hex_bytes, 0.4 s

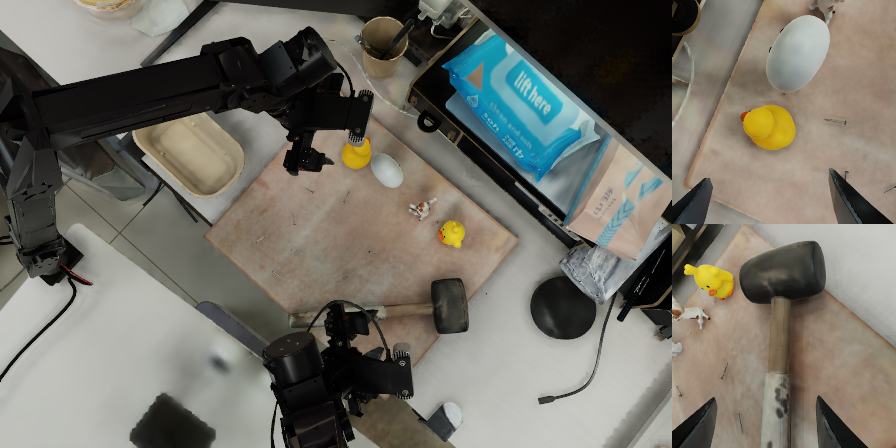R 58 927 10, 53 69 50, 15 50 -85, 56. L -2 918 302, 48 87 -10, -25 3 -97, 75. Camera 1022, 0 98 18, 100 0 0

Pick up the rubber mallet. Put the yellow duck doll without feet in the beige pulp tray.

7F08078637B47CC8795E68277FA8787AF7AF848246
